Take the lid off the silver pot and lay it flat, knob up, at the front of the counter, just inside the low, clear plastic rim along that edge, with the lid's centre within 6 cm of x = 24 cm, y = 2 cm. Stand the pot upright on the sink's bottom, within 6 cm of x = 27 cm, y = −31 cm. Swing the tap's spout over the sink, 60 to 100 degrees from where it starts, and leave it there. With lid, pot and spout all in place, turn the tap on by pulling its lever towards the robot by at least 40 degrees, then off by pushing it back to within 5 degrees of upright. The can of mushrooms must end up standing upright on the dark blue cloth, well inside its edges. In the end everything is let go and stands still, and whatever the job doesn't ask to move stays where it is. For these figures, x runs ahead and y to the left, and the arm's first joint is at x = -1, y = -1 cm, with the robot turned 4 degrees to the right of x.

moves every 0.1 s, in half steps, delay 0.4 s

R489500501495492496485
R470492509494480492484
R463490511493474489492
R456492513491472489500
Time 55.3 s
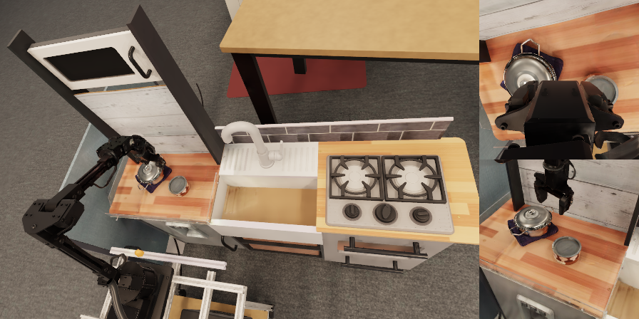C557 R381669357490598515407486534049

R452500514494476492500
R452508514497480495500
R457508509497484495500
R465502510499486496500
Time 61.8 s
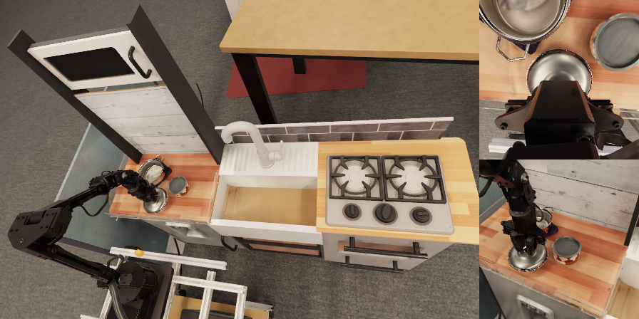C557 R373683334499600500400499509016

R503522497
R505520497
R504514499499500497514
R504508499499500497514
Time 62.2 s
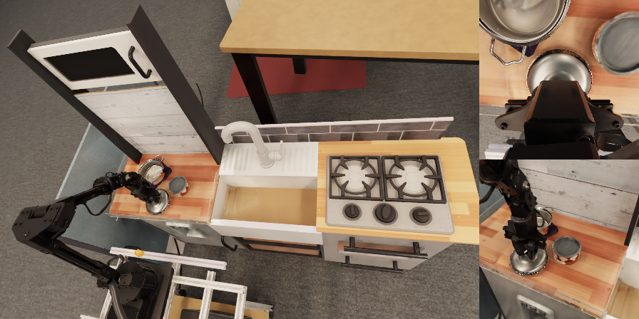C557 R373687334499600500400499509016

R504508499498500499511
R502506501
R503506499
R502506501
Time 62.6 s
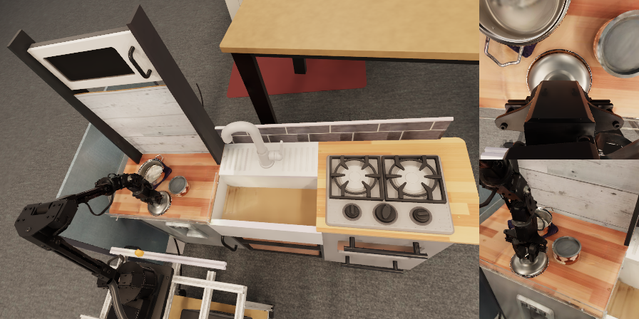C557 R374689334499600500400499508023

R502504501
hold
hold
hold
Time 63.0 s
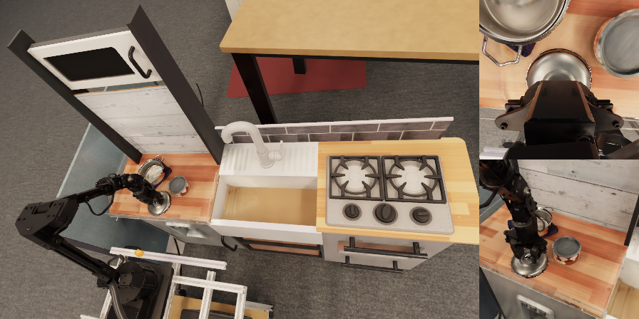C557 R374689333499600499400499508029

hold
R500478500
R500454500
R503436511
R502422532
R504440547
R506462552
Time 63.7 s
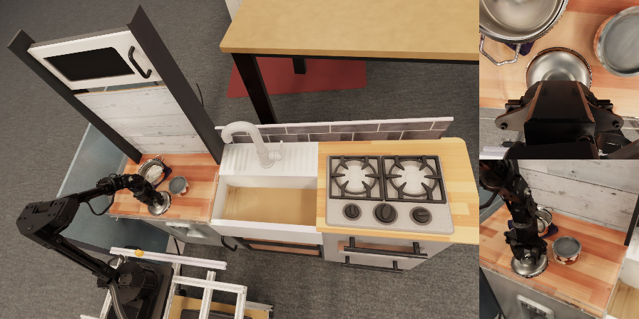C557 R374689332499600497400500508029

R509480557
R508492555
R504500533
R503508524
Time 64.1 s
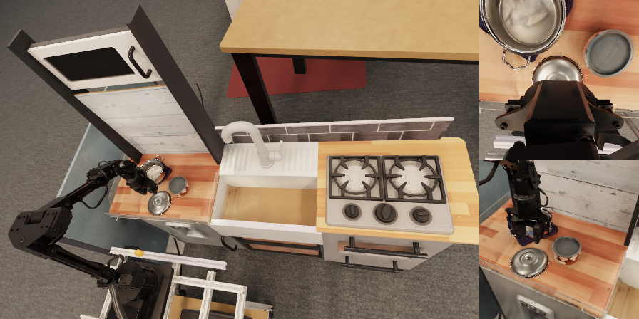C557 R375677338500600498400500509029

R502512526
R502514526
R502512520
R501510515
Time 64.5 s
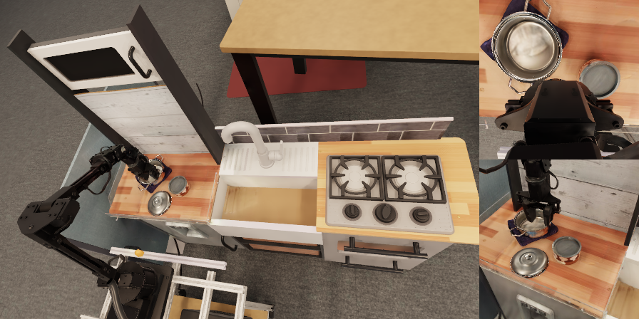C557 R377674349500600501400500509029

R500506513
R500504513
R499504510
R499506510
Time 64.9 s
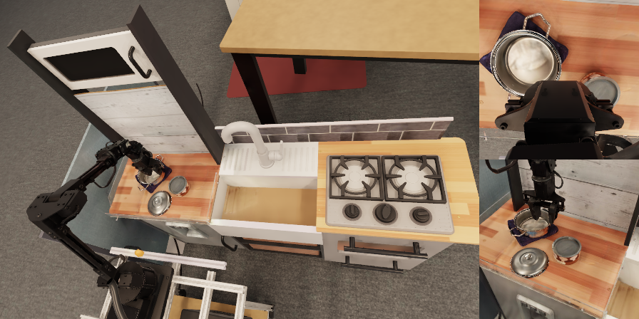C557 R377677355500600501400500509029

R499504508
R499502504
hold
hold
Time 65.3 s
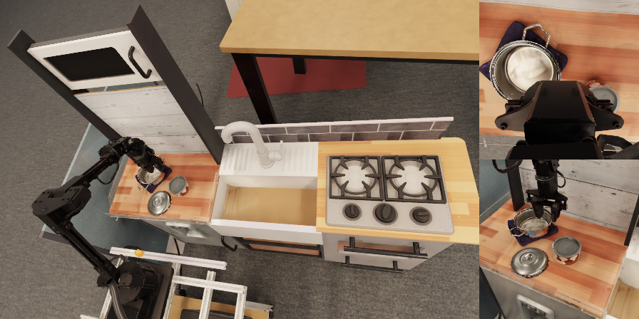C557 R378678357500600501400500509029

hold
hold
hold
hold
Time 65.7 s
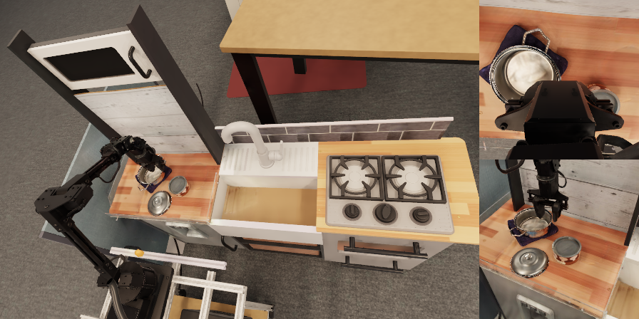C557 R378679359501600500400500509029

R501520498
R501542496
R501544496
R499538496
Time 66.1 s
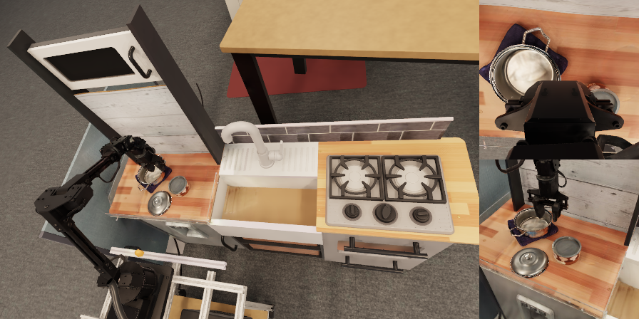C557 R378678358500600500400500508029

R501520498500500500470
R501510498500500500470
R500504500502500501485
R501504498500500500491
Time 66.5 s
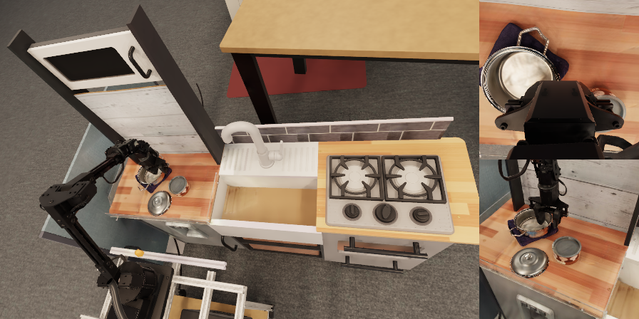C557 R378684358500600499400500508029

R501504498501500498491
R501504498500500500491
R501478498
R501454498
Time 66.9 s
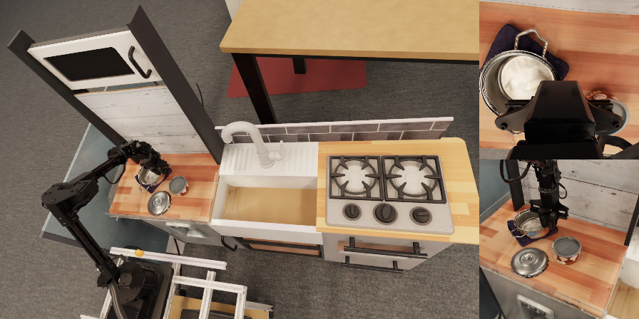C557 R378686358500600499400500509009

R507432498
R511420499
R509440505506502500491
R505470506506502500491
R501488503
R499490502
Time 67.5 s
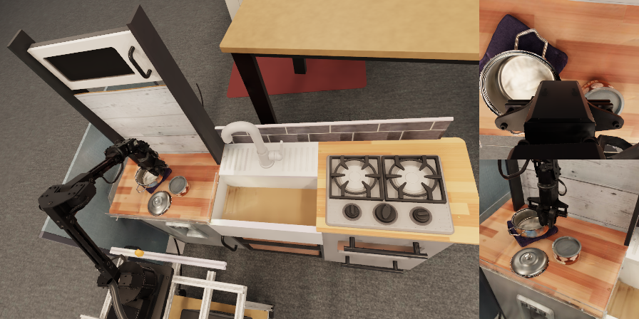C557 R378680356500600494400500508009

R499488504
R499488504
R499492502
R499492502
R499496502
hold
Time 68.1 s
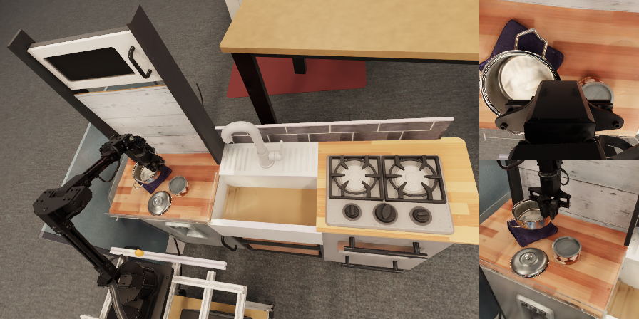C557 R379676357500600497400500508009

hold
hold
R523498488500504500491
R545498477500508500492
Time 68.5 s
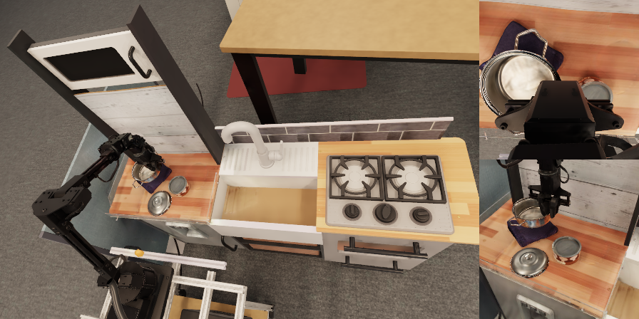C557 R379675357500600498400500509009

R562498471500512500492
R567500469500514500492
R568500469501514498491
R568498469503514499492
R567498469503514499492
R569500467501514498492
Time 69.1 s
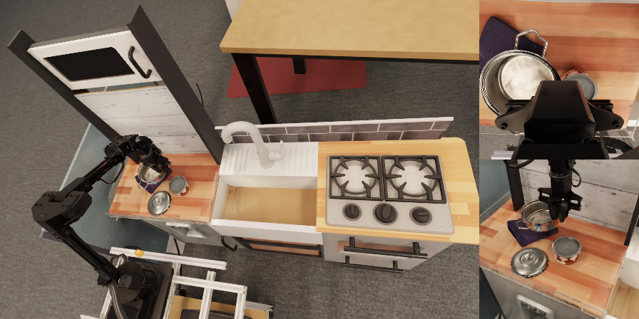C557 R388674353499600497401500514009

R569500467501512498492
R569500467501514498492
R569500467503514499492
R569500467501512498492
